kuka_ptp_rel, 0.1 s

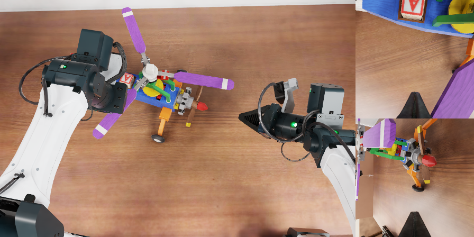R joints -5 75 42 -23 -52 26, 301 -140 173, 42 76 -49, 0 -54 -84, 0. L joints -12 93 83 -63 0 0, 347 173 184, 26 -6 -96, -21 -98 0, 0. Camera 24 20 904, 36 0 -93, -3 -100 -1

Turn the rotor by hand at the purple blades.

L: PTP_REL {A1 -0.76, A2 -0.21, A3 -0.09, A4 -0.33, A5 0.12, A6 0.22}
